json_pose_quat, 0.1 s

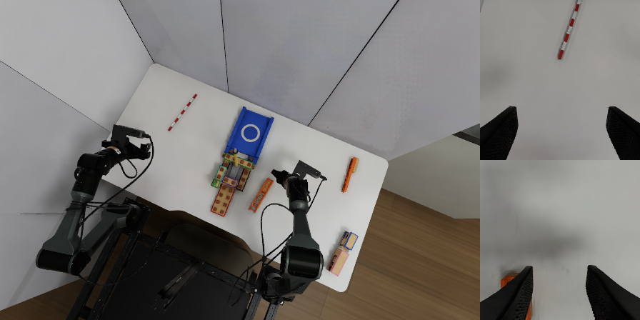R 381 -205 74, 24 6 -97, -13 -99 -10, 45. L 244 352 240, 54 7 -84, 15 -99 2, 76. Camera 153 -96 1151, 20 10 -97, 42 -91 0
{"right": {"position": [0.381, -0.205, 0.074], "rotation": [0.041, -0.989, 0.073, -0.119], "gripper": 0.045}, "left": {"position": [0.244, 0.352, 0.240], "rotation": [0.013, -0.956, -0.077, -0.282], "gripper": 0.076}}

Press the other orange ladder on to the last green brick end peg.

{"right": {"position": [0.424, -0.258, 0.084], "rotation": [0.061, -0.987, 0.048, -0.140]}, "left": {"position": [0.221, 0.306, 0.240], "rotation": [-0.022, -0.960, -0.093, -0.265], "gripper": 0.077}}
